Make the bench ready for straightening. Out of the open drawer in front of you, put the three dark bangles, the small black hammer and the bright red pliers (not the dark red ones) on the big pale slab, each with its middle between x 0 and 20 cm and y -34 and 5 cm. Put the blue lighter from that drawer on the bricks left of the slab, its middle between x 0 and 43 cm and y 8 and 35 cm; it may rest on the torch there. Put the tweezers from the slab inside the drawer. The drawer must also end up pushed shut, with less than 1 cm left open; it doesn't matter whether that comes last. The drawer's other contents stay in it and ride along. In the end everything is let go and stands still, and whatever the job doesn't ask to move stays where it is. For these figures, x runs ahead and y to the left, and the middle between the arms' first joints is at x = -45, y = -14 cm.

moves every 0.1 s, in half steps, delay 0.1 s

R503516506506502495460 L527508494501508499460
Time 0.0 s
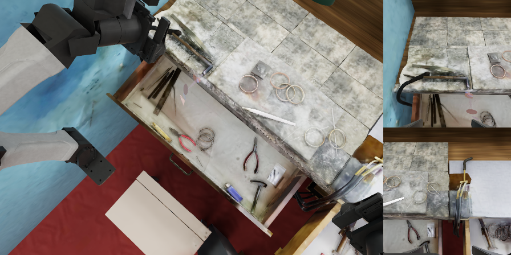C576 R582637240547569555572506431074 L470633340552568552573496432073

R504532513510502490460 L556514489504516499460
R498562513509502492470 L574526480503524500468
R494584511504502499492 L583542475500530503490
R495592513501502499510 L575550475500530506508
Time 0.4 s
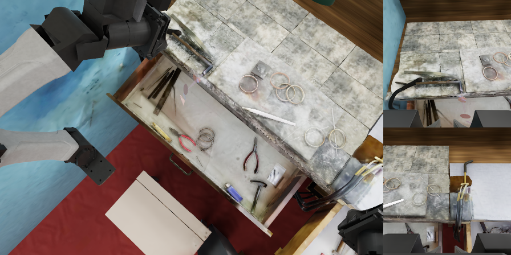C576 R581642241549565558573506431027 L477634338557565549567497426025

R497590511501502499500 L569550474498532507500
R495588513500500497500 L569554469498534507500
R494588511500498497500 L569560466497538508500
R493592510499498499500 L574560462498540510500
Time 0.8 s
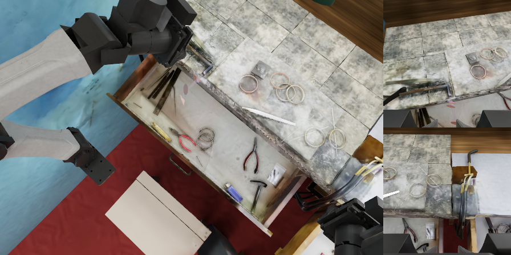C576 R579656242549566558573506432031 L488638335563566541556498417027

R490600510496498498500 L574560462498542510500
R487602512494498500500 L575556460498544510500
R482600516494496500500 L577550462497544508500
R485596519496496498500 L579540465498544504500
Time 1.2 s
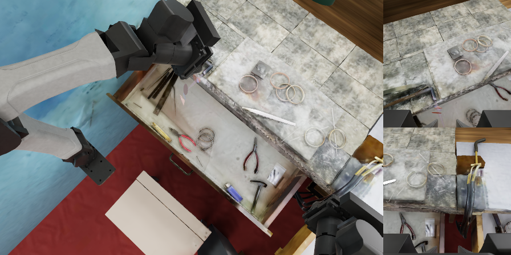C576 R577670243547567557575504434031 L499647330565570528539500408027

R486594521497496497500 L581536464500544503500
R485594519496496496500 L575542460498544504500
R484594518496498496500 L571546456497546508500
R481592515497498497500 L568550456495546510500
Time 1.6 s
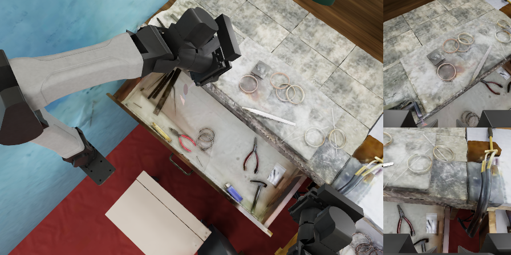C576 R574685246545569557578501437031 L510652327568572514520500402027

R478590512497498497500 L565552456495546510500
R486562505 L540542463495534510500
R480558505500500497500 L535544462495532513500
R474560505500502497500 L538546459494534514500
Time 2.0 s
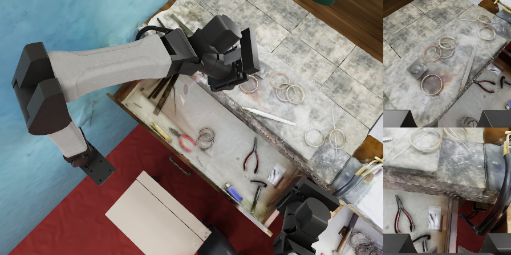C576 R570697248543571556580499439031 L521657324568573502502500400027

R457578501497500500500 L555550457495536513500
R447590489493500501500 L556558451494538514500
R445584485493500501500 L552562450492538515500
R447576489 L550562451492536515500
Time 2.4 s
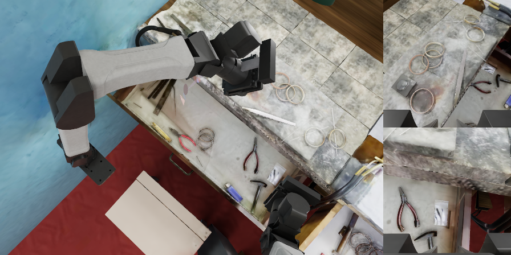C576 R563709249542572555581497442031 L532661320566575492487500401027

R452568492499500499500 L550556459494532511500
R459560494500500500500 L542552463495526510500
R468548492500500500500 L534546469495522510500
R482528492 L517540474495514510500
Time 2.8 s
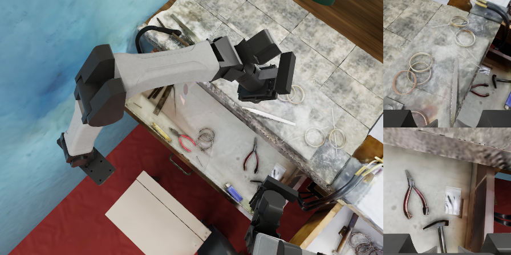C576 R555719249539574555583496445031 L543666317563575483474500403027

R488526490499500499500 L511540476495512510500
R491530487494500500500 L508542476495508510500
R489538483491500502500 L514544476494508508500
R489536483491500502500 L512546478495508507500
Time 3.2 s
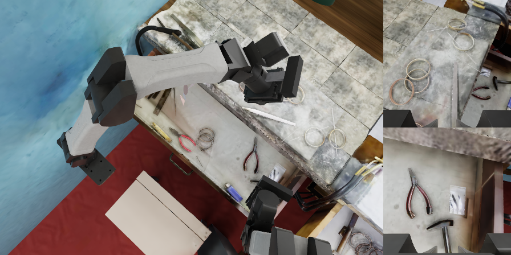C576 R553723249539574555584496446031 L547668316563575481471501404027

R491530487493500501500 L511544479495506507500
R490526490 L512540481495506507500
R492524488494498500500 L513534482496506504500
R495524486493500501500 L508534482496506504500
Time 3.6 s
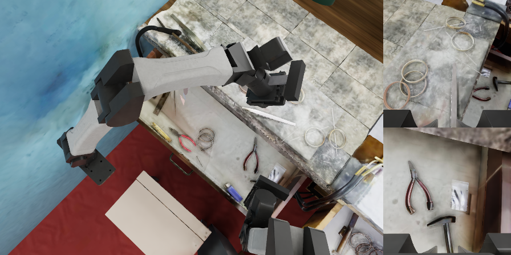C576 R552726249538575554584495447031 L549670316562576480470500405027

R499526484493502501500 L501536480495506507500
R498522486493502501500 L499536482495506507500
R498520483493502501500 L499536482495506507500
R496516481493502501500 L501534483495506507500
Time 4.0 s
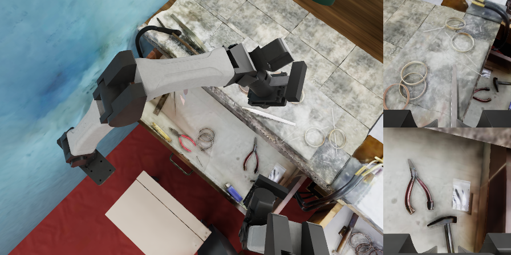C576 R552727249538575554585495447031 L549671315562576480469500405027

R496514481493502501500 L501530483497504506500
R496514481493502501500 L501530483497504506500
R496516481493502501500 L498526486497504506500
R496514481493502501500 L496518490496504504500
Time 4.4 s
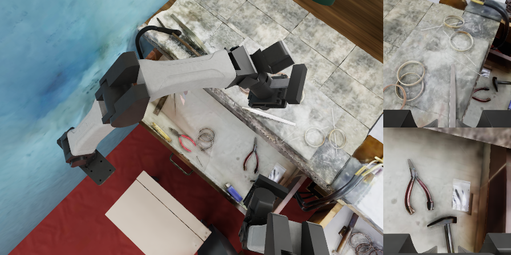C576 R552728249538575553584495447031 L550673314561577479468499405027

R496512484 L497510497
R498504491 L496502501
R498504491 L497500503
R498504491 L496498504
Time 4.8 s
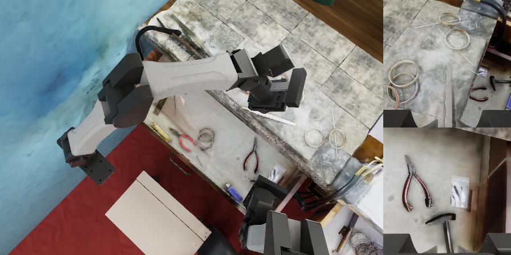C576 R552729248539576552584494446031 L550675313560577477467497406027

R498504491 L496498504
R497502494 L497498503
R499502496
hold
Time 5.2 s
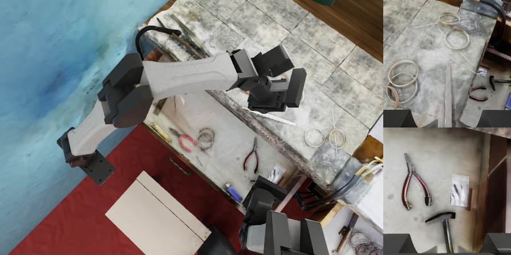C576 R552729247539576552584494446031 L550675313560577477467497406027

hold
hold
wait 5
R510506510 L510508499
R520512519 L517516498501498499500
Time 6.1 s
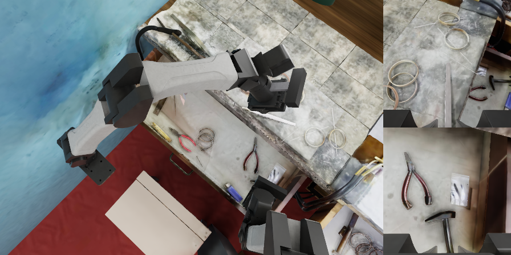C576 R552729247538577551584494446031 L550675313559577476467497406027

R521516529504500499500 L526526495502498496500
R521514538511500498500 L530536494
R509522527507498499500 L530540491
R502530520506496500500 L529540490
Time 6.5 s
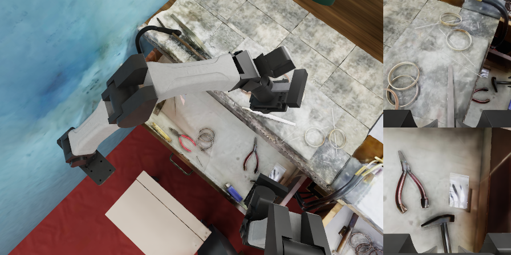C576 R554733249539577550583493445031 L552678313560576476467497406027

R506528524506496500500 L523530490501500499500
R510524529507496499500 L523524492
R513514534509498498500 L521520494
R516508535510498499500 L517518495
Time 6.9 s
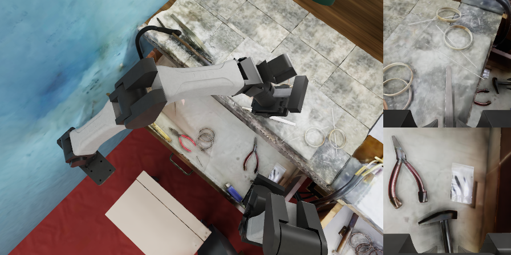C576 R554740248538579548584493446031 L554683311559577475466496406027

R512500530510498499500 L514514495
R512498527510500499500 L513512496
R512498527510500499500 L511510498
R512498527510500499500 L510510499
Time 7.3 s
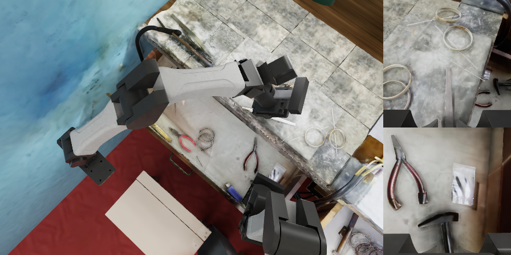C576 R554741248538579548584493446031 L555683311560576475465497406027

R512498527510500499500 L509510498
R512498527510500499500 L509510498
R512498527510500499500 L506508497
R512498527510500499500 L504506499
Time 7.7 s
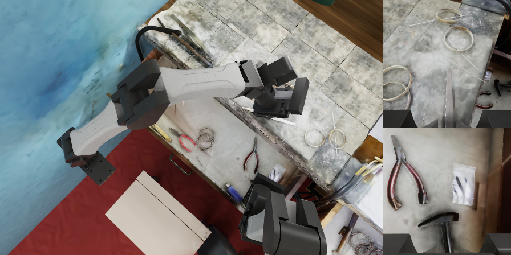C576 R554741248538579548584493446031 L556684311560576476466497406027

R512498527510500499500 L500504500
R512498527510500499500 L499504501
R512498527510500499500 L496504501
R512498527510500499500 L496504501
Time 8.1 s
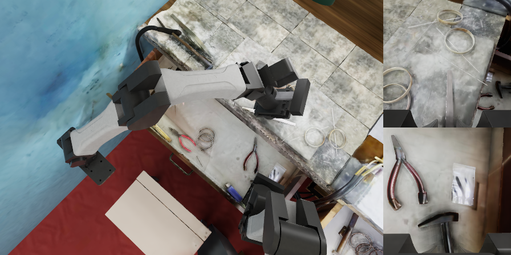C576 R554741248538579548584493446031 L557684311561576477466498406027

R512498527510500499500 L497504500
R512498527510500499500 L497504500
R512498527510500499500 L497504500
R512498527510500499500 L497504500
R512498527510500499500 L497502500
R512498527510500499500
R508498523510500499469 L497502500500500503473
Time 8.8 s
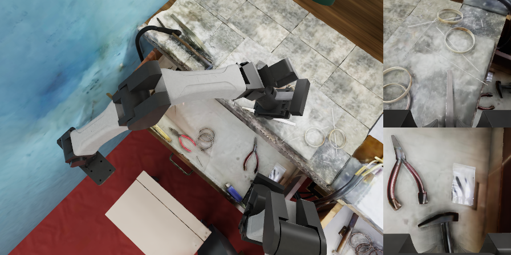C576 R554741248538579548584493446031 L556684311561576477466498406027

R505498517510500499469 L497502500500500503473
R504496510509500498483 L497502500500500503486
R503496503506500497489 L497500500500500503491
R500496497506500497489 L497500500500500503491
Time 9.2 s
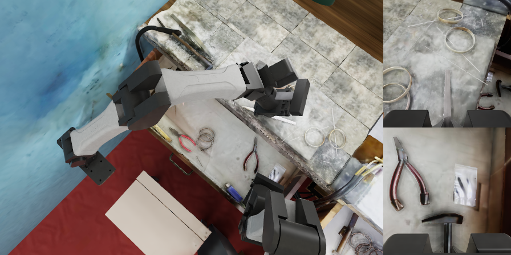C576 R553741249537578550584494446011 L556685311561576477467498406010

R500496497504500496489 L497500500500500503491
R504496502
R506496503
R506498503
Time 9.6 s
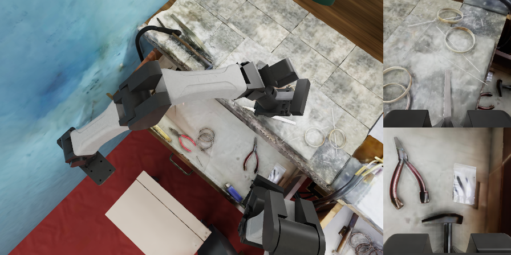C576 R553741248538578551584495446011 L556684311560577477467498406010

R504498502
R504498502
R504498502
R503498503
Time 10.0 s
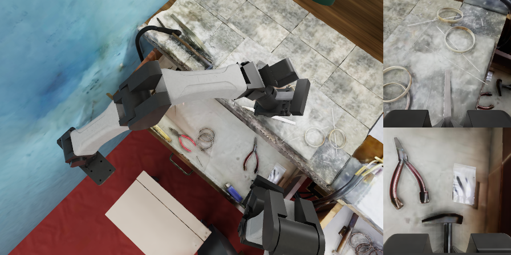C576 R553741248538577551584495446011 L556684311560577477467498406010

R503498503
R501496504
R501496504
R500498506
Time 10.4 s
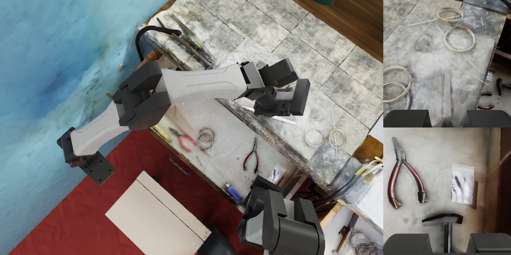C576 R554741248539577550583494445011 L556684311560577477467498406010

R500498506
R500498506
R500498506
R500498506
R506474516503500500490 L500454500500500494491
R512448527506500500490 L501406499503500489491
R519422532 L495394494503500489491
R524402538506500500490 L490384490505500485491
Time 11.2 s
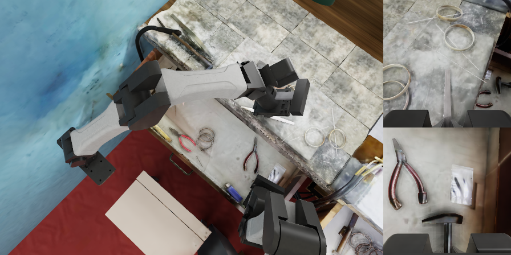C576 R554738249539577550584493445011 L555684311558578477467496406010

R521418529 L498386489504502480491
R518424511 L490396477505502479491
R513430499493498504490 L476416468502502482491
R507440496493498504490 L474436466501500486491
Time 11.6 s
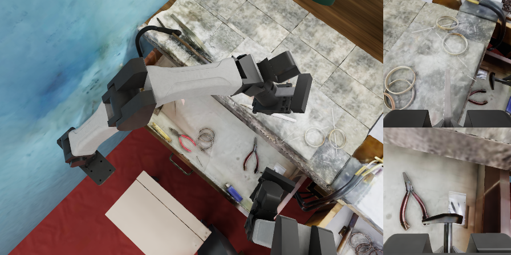C576 R557724255540574554583494445011 L551674309559577478467498406010

R506428497496494504490 L481440468502500482491
R502422493496490504490 L488436470502498476491
R503428492496490504490 L490434474502498476491
R498422483496484504490 L491438473504494475491
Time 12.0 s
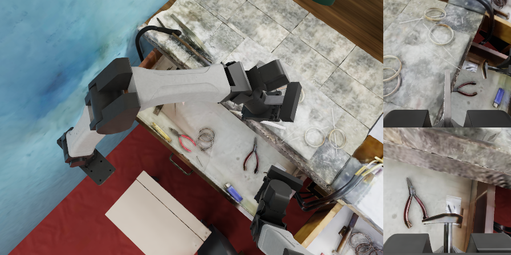C576 R558713254539575554585494447011 L543674303557579477467497406010

R489426467493478504490 L493444474504490472491
R486440464491480505490 L492450477504490475491
R494436467493476504490 L491466473502486476491
R503434470488472505490 L493476471502482473491
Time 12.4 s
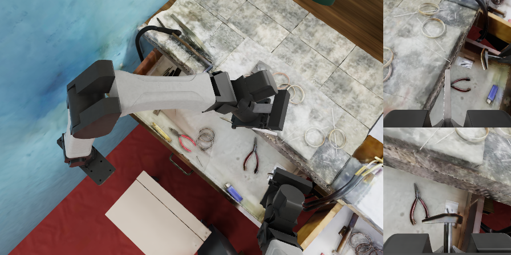C576 R558700252534575557589493455011 L536674298559579480471498404010

R502450476490478504490 L498474477502484473491
R511436498493474504490 L501484477501482475491
R518428519494468505490 L511492482501480472491
R521420532495464507490 L505508482501478475491
